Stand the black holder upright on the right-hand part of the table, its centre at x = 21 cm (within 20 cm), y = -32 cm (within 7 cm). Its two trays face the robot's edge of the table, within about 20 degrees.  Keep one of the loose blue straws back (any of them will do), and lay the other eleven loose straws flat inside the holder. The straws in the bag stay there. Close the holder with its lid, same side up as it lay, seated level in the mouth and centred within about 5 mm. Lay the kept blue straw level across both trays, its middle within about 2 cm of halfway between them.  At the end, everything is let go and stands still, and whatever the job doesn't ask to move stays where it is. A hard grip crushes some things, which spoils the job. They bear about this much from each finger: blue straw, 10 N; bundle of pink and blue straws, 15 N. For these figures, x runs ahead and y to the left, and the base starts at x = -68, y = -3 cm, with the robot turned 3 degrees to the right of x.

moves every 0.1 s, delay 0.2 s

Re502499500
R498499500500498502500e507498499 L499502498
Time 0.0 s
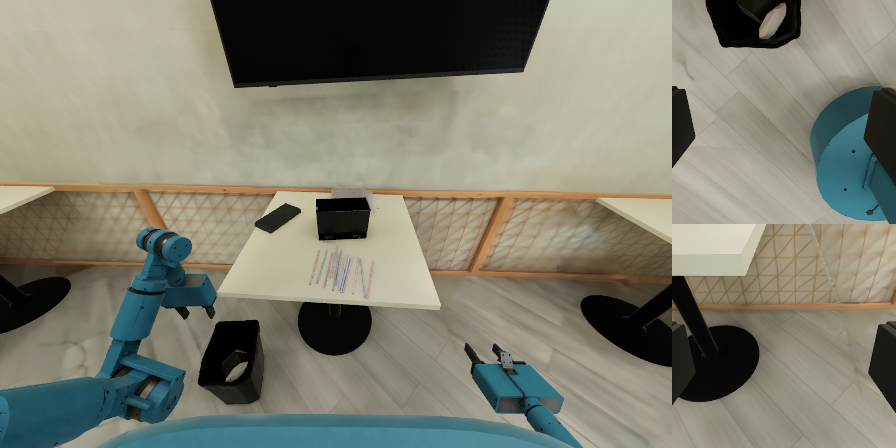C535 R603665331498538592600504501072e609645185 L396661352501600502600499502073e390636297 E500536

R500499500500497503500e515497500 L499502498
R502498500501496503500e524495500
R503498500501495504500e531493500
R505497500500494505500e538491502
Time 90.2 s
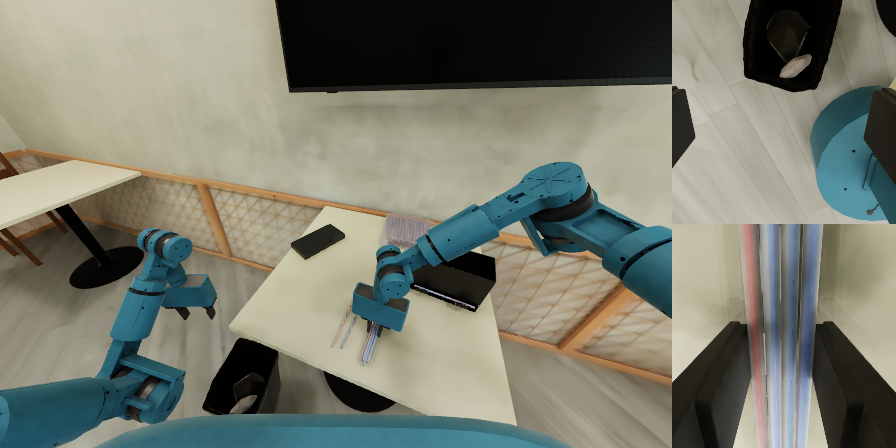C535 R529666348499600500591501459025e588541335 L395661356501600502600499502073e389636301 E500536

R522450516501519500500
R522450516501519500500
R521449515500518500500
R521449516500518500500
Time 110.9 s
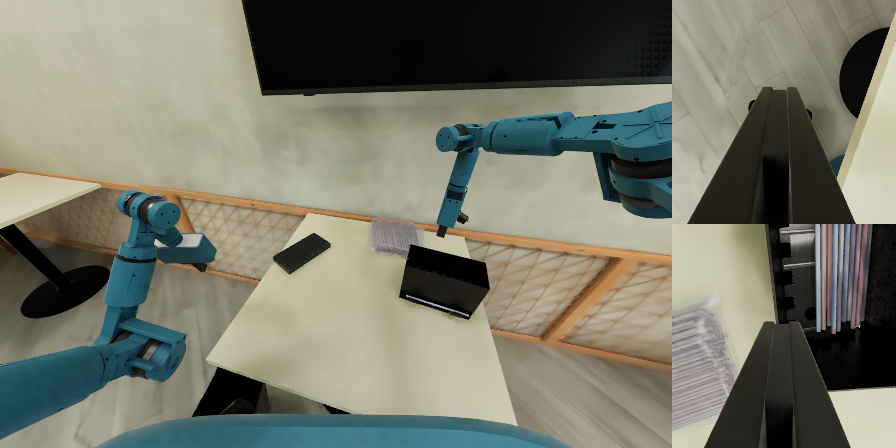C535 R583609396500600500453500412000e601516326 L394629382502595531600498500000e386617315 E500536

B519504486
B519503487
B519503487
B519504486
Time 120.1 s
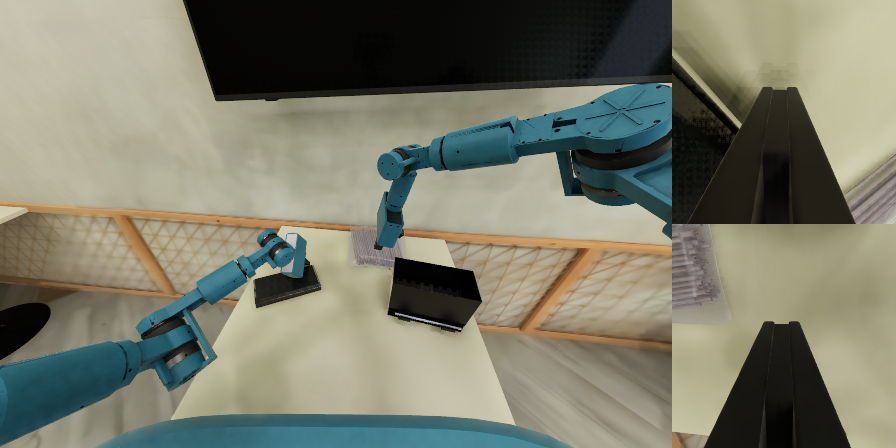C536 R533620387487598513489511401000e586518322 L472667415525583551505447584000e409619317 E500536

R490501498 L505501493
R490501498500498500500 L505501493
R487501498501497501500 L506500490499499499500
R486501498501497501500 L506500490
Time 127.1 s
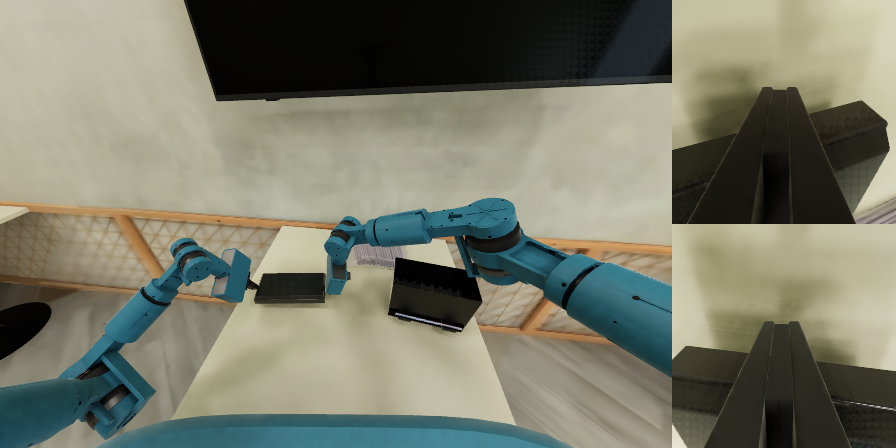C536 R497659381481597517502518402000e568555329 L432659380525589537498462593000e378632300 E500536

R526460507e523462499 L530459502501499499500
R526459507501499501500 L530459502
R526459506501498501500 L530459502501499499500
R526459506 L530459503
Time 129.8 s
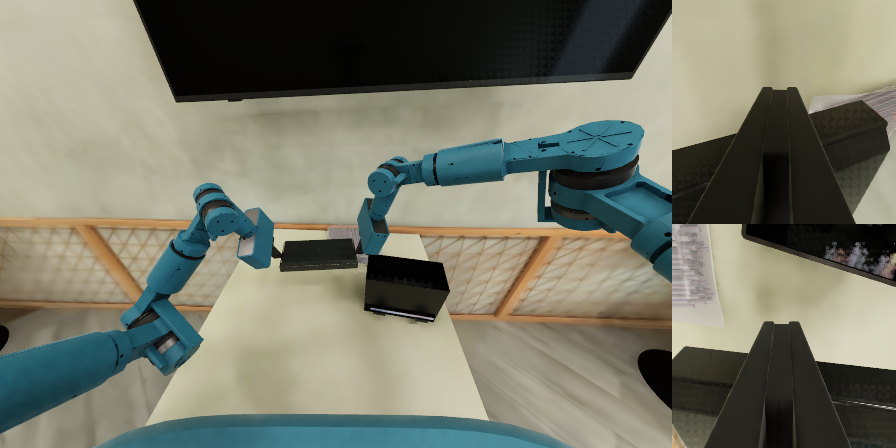C534 R523617387479597516507518402000e592520328 L458617382523589539493461592000e405606321 E500536

R498500499 B496482480
R498499499 B496482480
R498499499 B495482480
R498499500 B495482479
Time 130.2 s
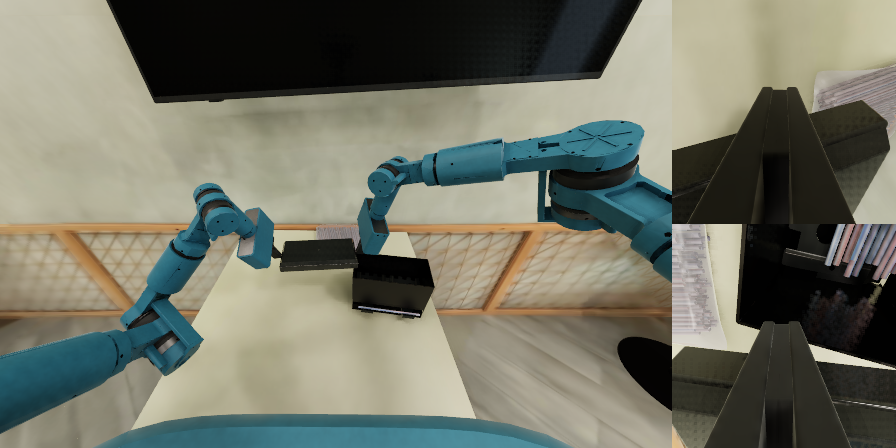C535 R516624387479597516507518402000e585526328 L451624382523589539493461592000e397613321 E500536

R498500500 B495482479
R498500499 B496482479
R497499499 B496482479
R498499500 B496482480
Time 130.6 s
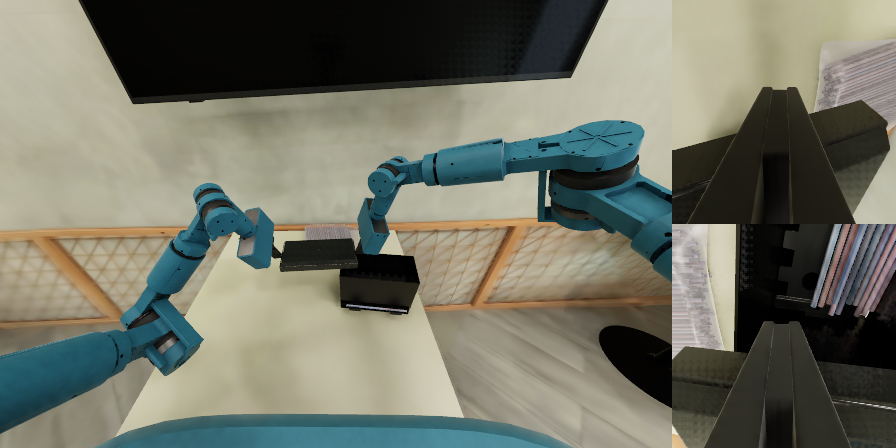C535 R518621387479597516507518402000e587524328 L453622383523589539493461592000e399611321 E500536

R498499500 B496482480
R498500499 B496482480
R498500499 B496482480
R498499499 B496482479
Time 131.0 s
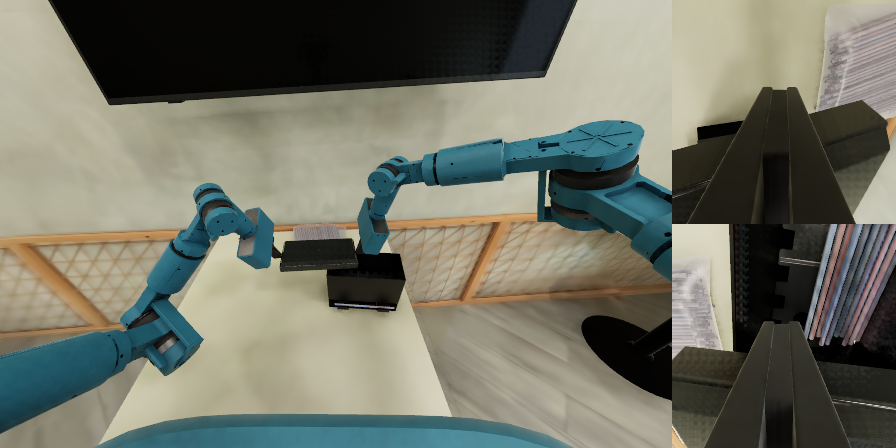C536 R517628382480597516505518402000e585530322 L452628379524589539495461592000e397617318 E500536

R498499500 B496482480
R498499500 B496482480
R497500499 B495482480
R498500499 B495482479
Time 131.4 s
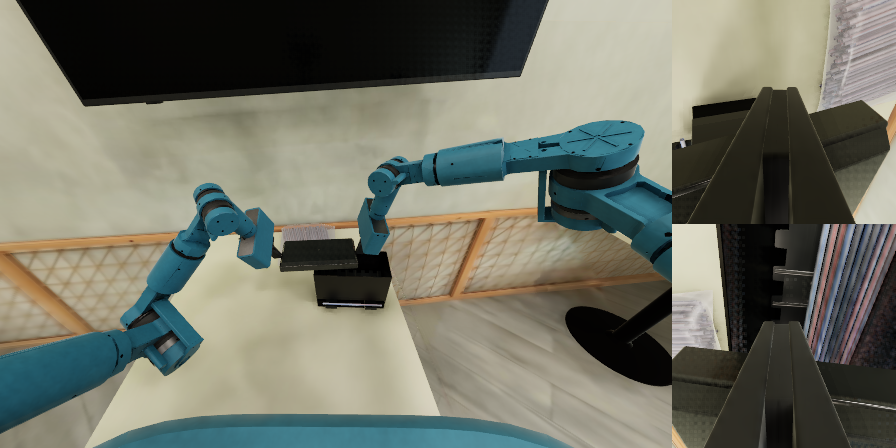C535 R518622384480597516506518402000e587525325 L454622381524589539494461592000e399611319 E500536

R498499500 B495481479
R498499500 B496481479
R498499499 B496481480
R498499499 B496482480
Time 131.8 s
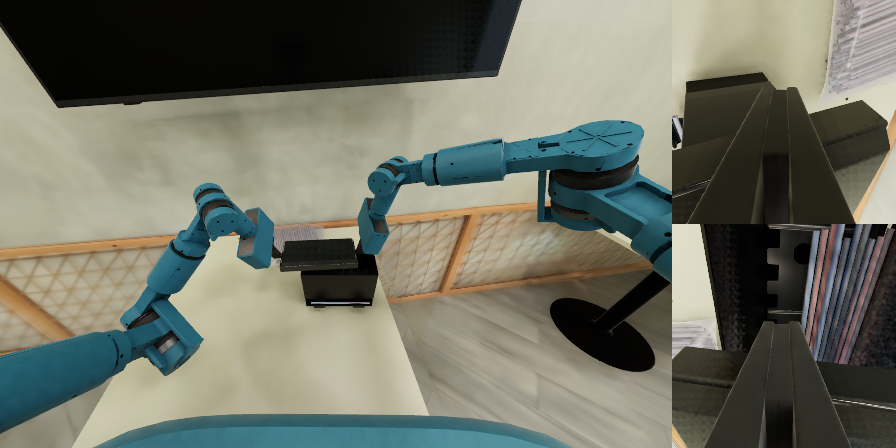C535 R519621390480597516506518402000e587524330 L454621386523589539494461592000e400611325 E500536

R498500499 B496482480
R498500499 B497487485
R498499500 B498491491
R498499500
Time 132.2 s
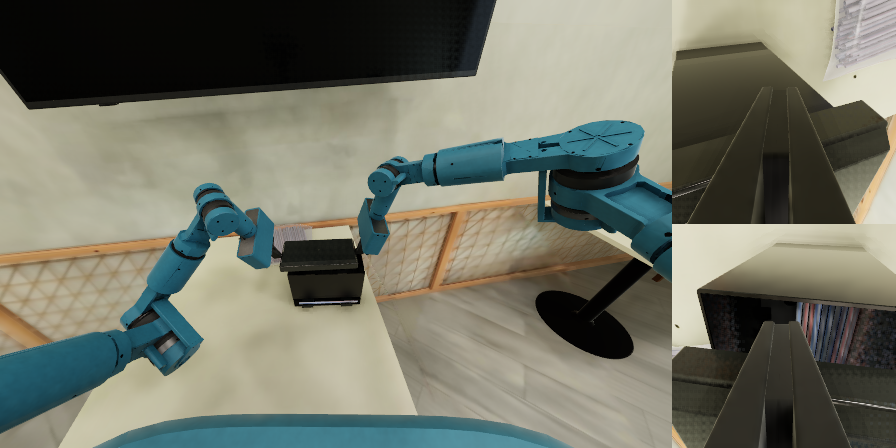C535 R519621381480597516505518402000e587524321 L455621378524589539495461592000e399610317 E500536

R497500499
R497500499
R498499500
R498499500
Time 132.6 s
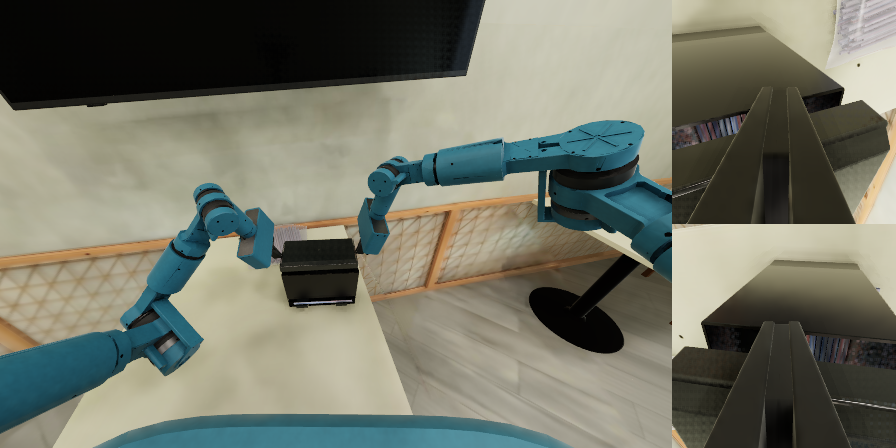C536 R515625384480597516506518402000e583527324 L451625381524589539494461592000e396614320 E500536

R498500499
R498500499
R498499499
R498499499
R498499500
R498500500
R497500499
R498499499
R498500499 L502501500
R498502499 L502502500
R499502499 L502502499
R499502499e494495497 L502502499
R499502499e493494496 L502502500e508504497
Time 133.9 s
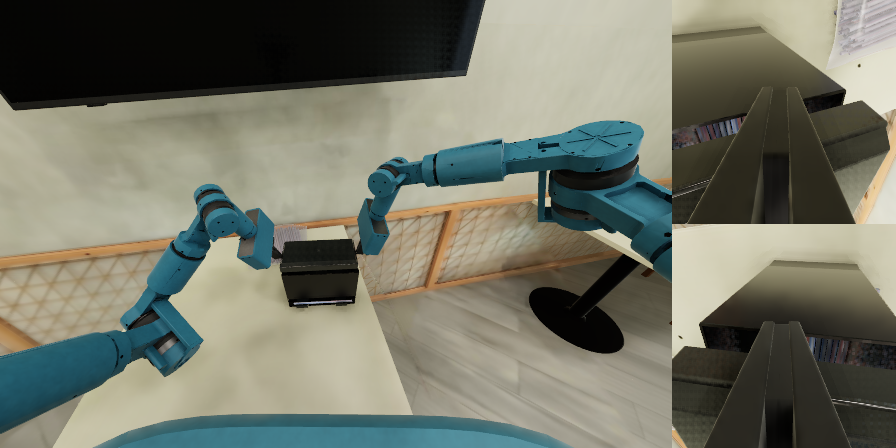C536 R515625384480597516505518402000e583527324 L451625381524589539494461592000e396614319 E500536

R499501500 L502502500e509504497
R498501500 L503502499
R498502499 L502502499
R498502499 L502502499
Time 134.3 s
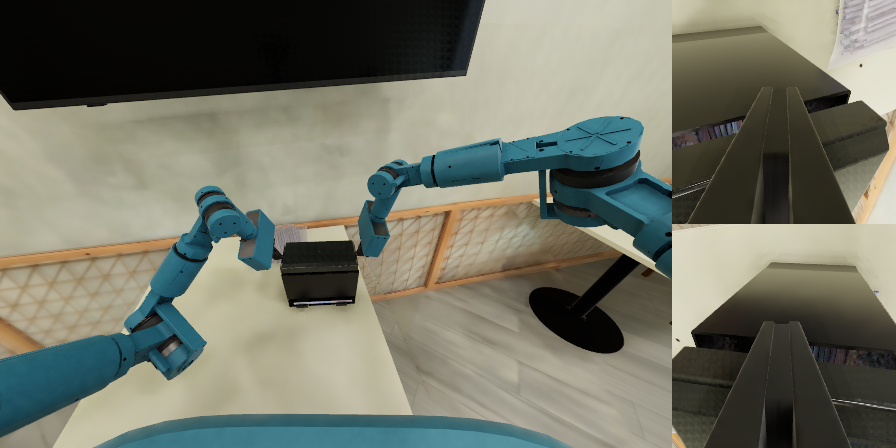C536 R516626384480597516505517402000e582526324 L451626380524589539495461592000e398616318 E500536

R499502499 L503502500
R499501499 L503501500
R499501499 L502501499
R498502499e495497498 L502502499
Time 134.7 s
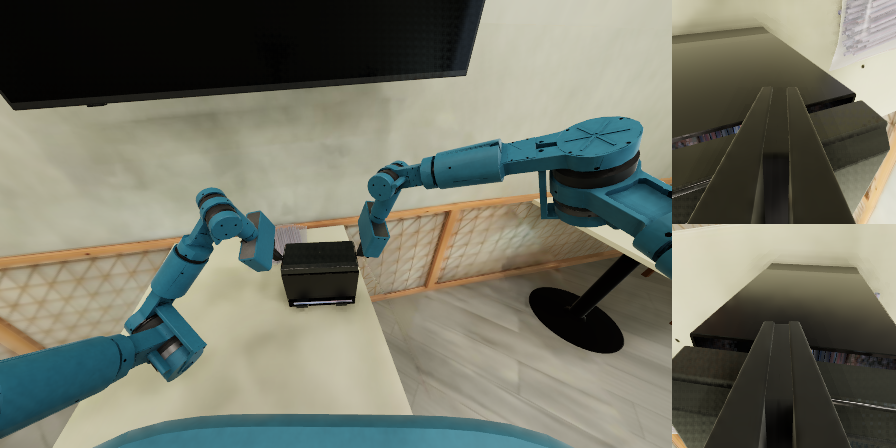C536 R516627384480597516505518402000e582526324 L451627380524589539495461592000e398616318 E500536

R498501499e495497498 L502501500
hold
R498499499
R498499500
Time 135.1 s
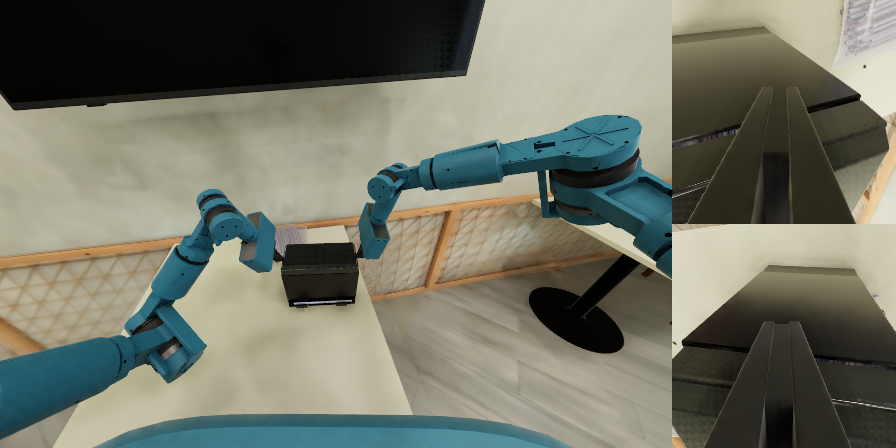C536 R516628383480597516505517402000e581526323 L451628380524589539495461592000e398617318 E500536

R498500500
R498500500
R498499499
R498499499
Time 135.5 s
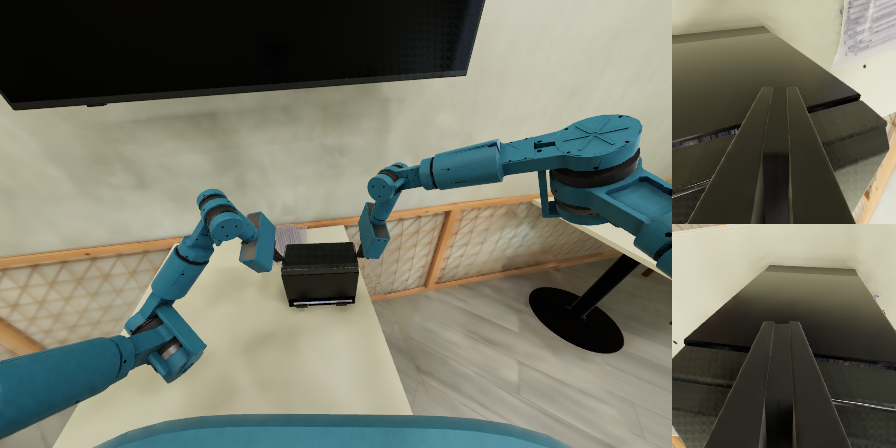C536 R516628384480597516505518402000e581526323 L451628380524589539495461592000e398617318 E500536

R498500500
R498500499
R498499499
R498499500
R498501500 L502501500
R498503500 L502502500
R498503500 L502503499
R498503500 L502503499
R498503500 L501503500
R498503499 L501503500
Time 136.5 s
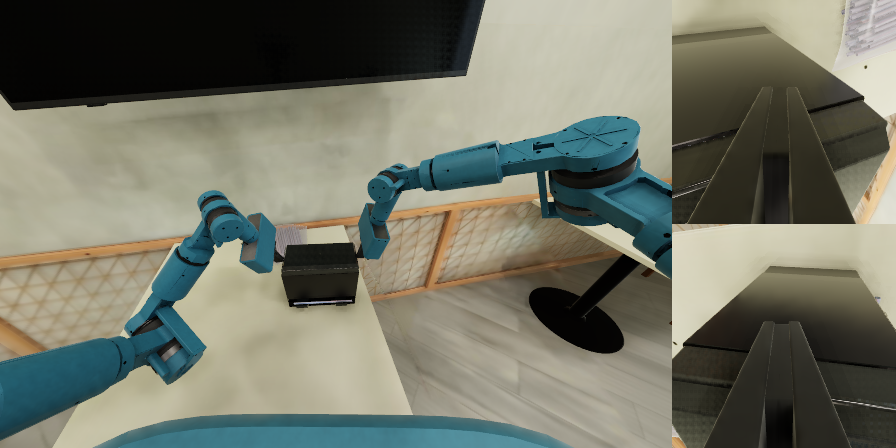C536 R516629384480597516506518402000e581526323 L451629380524589539494461592000e398617317 E500536

R501502500 L498502501
R505500502 L495500501
R508494502 L492494500
R510488501 L490488500
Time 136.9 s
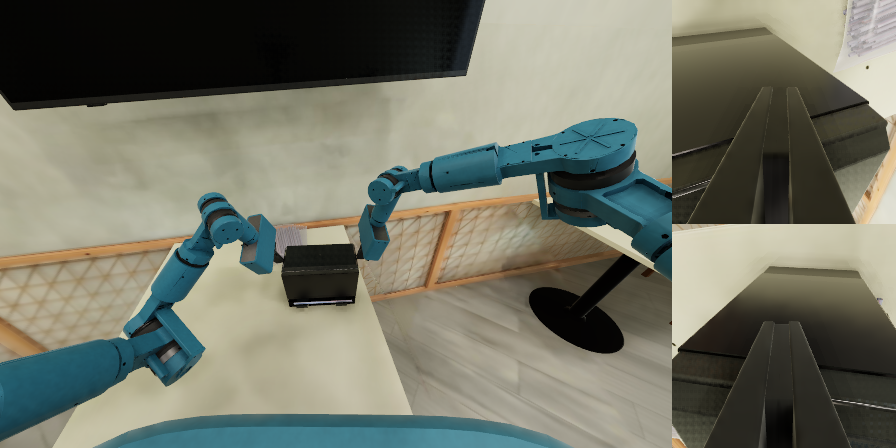C536 R516630384479596516505518402000e582526324 L451630380524589539495461592000e397618317 E500536

R511483501501500500536 L489482500500500500536
R511480501501500500536 L489479500500500500536
R510480501500500500540 L490480500501500500540e502491506
R509482501500500500540 L491482500501500500540e503492505
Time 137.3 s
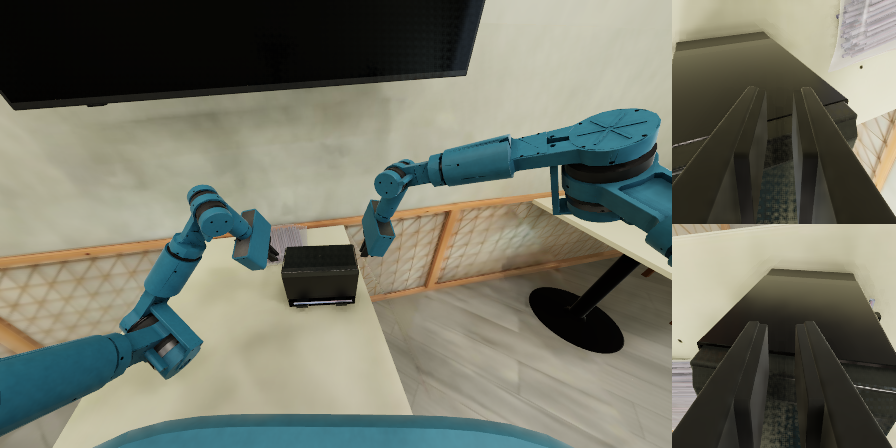C536 R519625384478596516506518402018e585523323 L448624380525589538495462592018e396615319 E500536

R507485501500500501531 L494485500500500500530
R506488501500500500515 L495487500500500500515
R503493501e499493496 L497493500
R500498500
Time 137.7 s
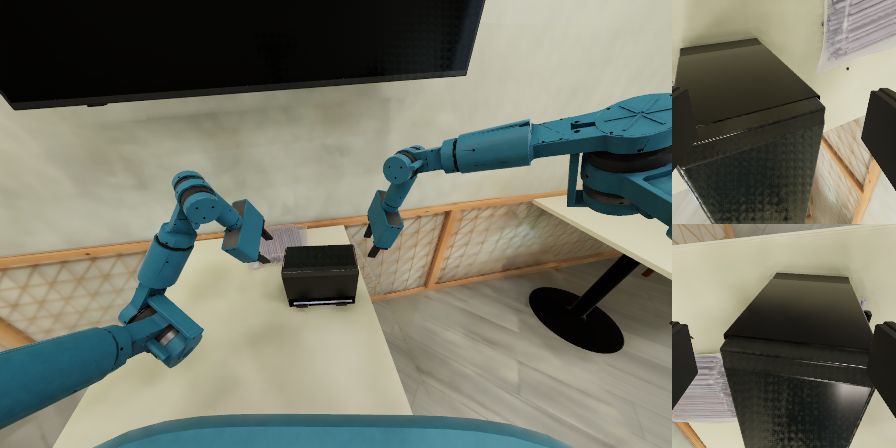C536 R522618384478596516506518402070e588520321 L444618380525589539496461592070e396612321 E500536

hold
hold
hold
hold
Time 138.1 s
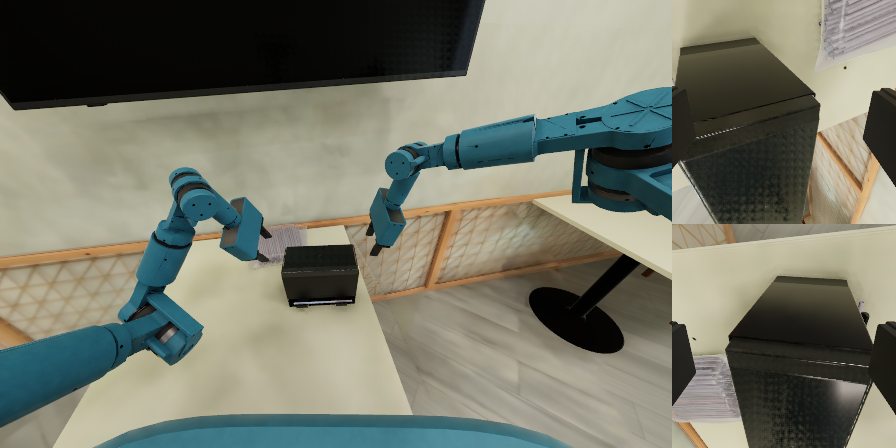C536 R524616384478596516505518402072e589518320 L444616380525589539496461592072e396611321 E500536

hold
hold
hold
hold
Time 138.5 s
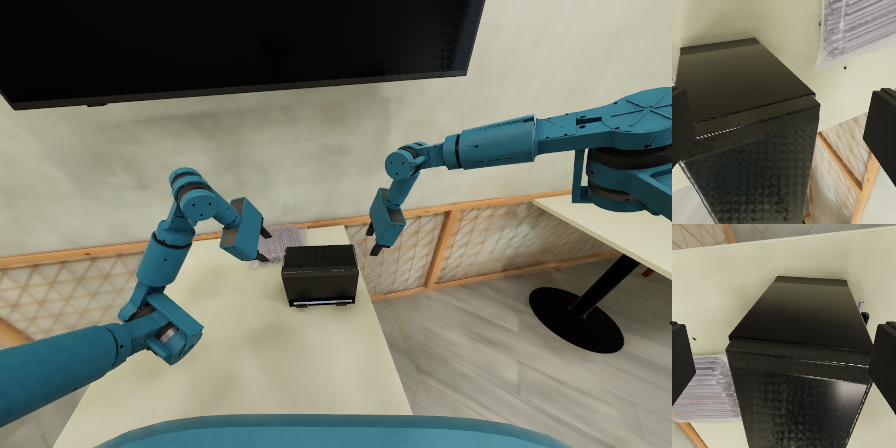C536 R524616384478596516505518402072e589518320 L444616380525589539496461592072e396611321 E500536

hold
hold
hold
hold
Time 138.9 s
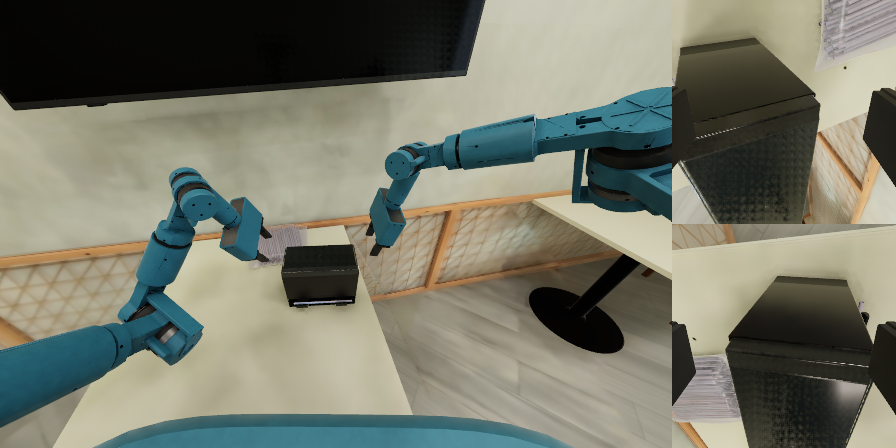C536 R524616384478596516505518402072e589518320 L444616380525589539496461592072e396611321 E500536

hold
hold
hold
hold
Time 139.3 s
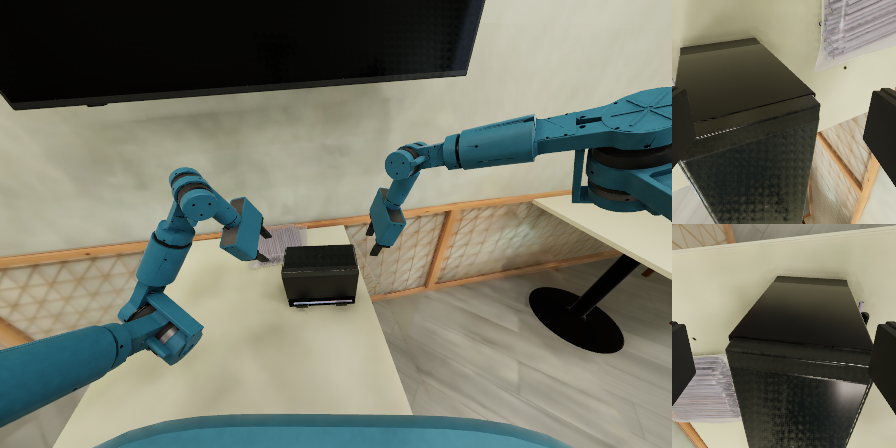C536 R524616384478596516505518402072e589518320 L444616380525589539496461592072e396611321 E500536

done
